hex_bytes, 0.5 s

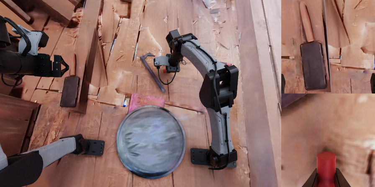R 137 694 386, -15 99 0, -3 -1 100, 18. L -328 402 249, 4 89 46, 100 0 -9, 98. Camera 714, -3 94 33, 100 3 0

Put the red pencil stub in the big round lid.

8D85496AA8188077F4E35800800800800800800000
